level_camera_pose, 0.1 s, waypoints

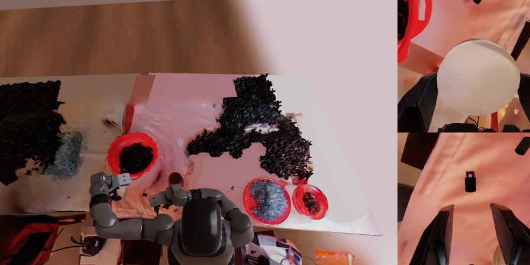R -157 1117 280, -40 92 -3, -33 -11 94, 35. L -346 1034 310, 14 99 4, 32 -1 -95, 69. Camera 1175, 1 86 51, 100 -1 0
R461779320460592497467489594035 L414758327514599504532499405069

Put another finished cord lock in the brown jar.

R460779320459591496466489593036 L414758328513599504533499406028
